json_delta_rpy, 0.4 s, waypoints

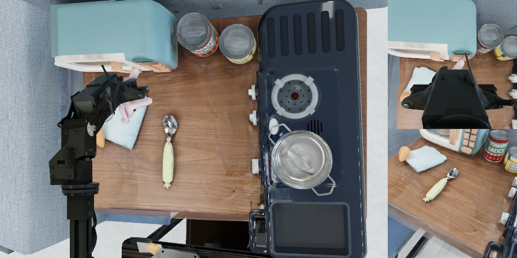R 409 55 167, 43 4 -90, 11 -99 1, 16. Camera 366 -222 750, -3 26 -97, 7 -96 -26

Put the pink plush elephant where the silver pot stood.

{"arm": {"position": {"x": -123.0, "y": 58.1, "z": -96.7}, "rotation": {"roll": 0.0, "pitch": 1.1, "yaw": 1.3}, "grip": 0.00}}
